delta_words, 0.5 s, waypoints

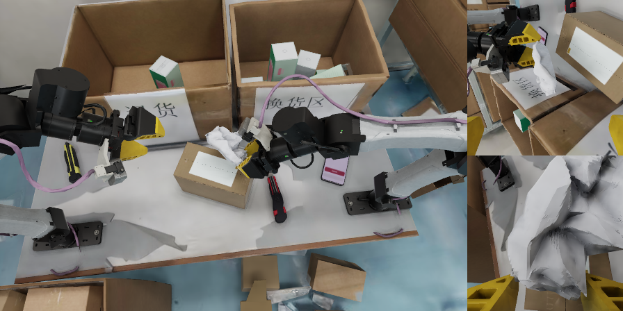R 13 638 295, -81 59 1, 23 31 92, 44. L -188 512 283, 80 60 8, -60 80 0, 93. Camera 865, -2 90 44, 100 2 0

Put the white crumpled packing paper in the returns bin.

R left 52 up 29 near 32 tipleft 9 close 3 L right 0 tipaway 0 open 1
